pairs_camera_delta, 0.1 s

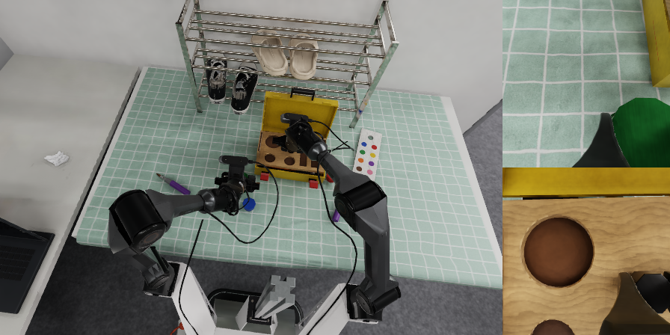R 144 -72 999, 5 14 99, 99 13 -7, 26. L -36 34 943, 9 -19 98, 99 12 -7, 55. Camera 910, 3 -50 -87

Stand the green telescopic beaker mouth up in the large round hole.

R: position x=+5 y=-4 z=-16 rotation rx=-3.0 ry=+1.2 rz=-0.1 grip=-26 | L: position x=+3 y=-6 z=-6 rotation rx=+1.3 ry=+1.1 rz=+0.0 grip=-41
